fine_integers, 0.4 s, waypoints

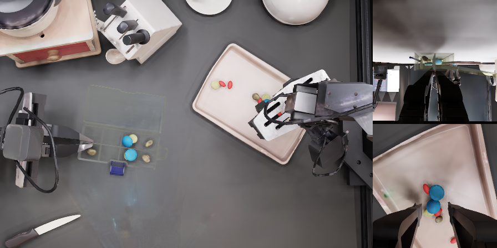R 61 -222 23, 0 0 -100, -58 81 0, 34. L -4 114 37, -9 -90 -44, 100 -10 0, 0. Camera -2 19 702, 4 -12 -99, -1 -99 12
6056,-22223,2260,-9643,29894,17,3438,-434,11378,3662,16220,14707,-10174,35

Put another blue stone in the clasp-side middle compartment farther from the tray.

6150,-22989,498,-9504,30122,-364,3438,-298,12261,2760,16451,15003,-9939,0
